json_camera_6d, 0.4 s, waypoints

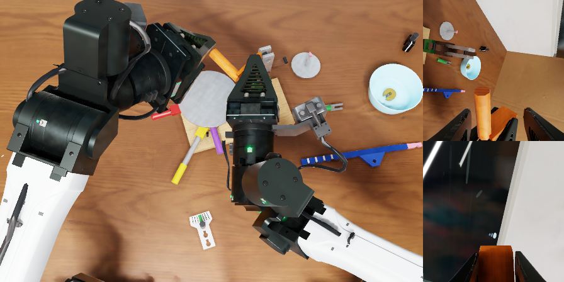R 62 -106 597, 4 -98 17, 19 17 97, 24. L -13 -121 578, 66 -39 64, 36 -58 -73, 39. Camera 898, 0 -33 -94
{"right": {"position": [0.062, -0.106, 0.597], "rotation": [0.981, 0.002, -0.196, 0.192, 0.175, 0.966], "gripper": 0.024}, "left": {"position": [-0.013, -0.121, 0.578], "rotation": [-0.659, -0.713, 0.240, 0.364, -0.582, -0.727], "gripper": 0.039}}

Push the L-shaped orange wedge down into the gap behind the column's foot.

{"right": {"position": [0.062, -0.106, 0.598], "rotation": [0.980, 0.001, -0.199, 0.196, 0.175, 0.965], "gripper": 0.000}, "left": {"position": [0.001, -0.121, 0.603], "rotation": [-0.651, -0.712, 0.263, 0.376, -0.603, -0.704], "gripper": 0.039}}
